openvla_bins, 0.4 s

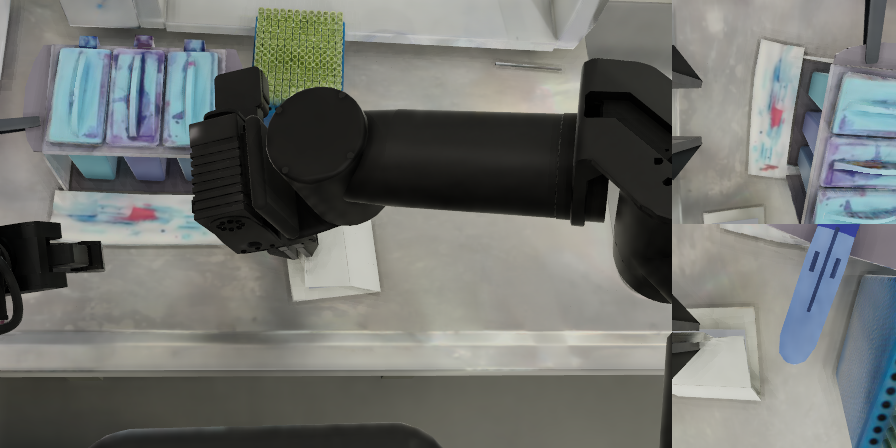R -41 20 834, 24 30 92, 96 -19 -18, 9. L -248 35 736, 19 5 98, 97 -15 -19, 38. Camera 850, 8 -34 -94

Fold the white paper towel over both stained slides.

122 133 140 128 134 126 0 128 128 128 128 128 128 89
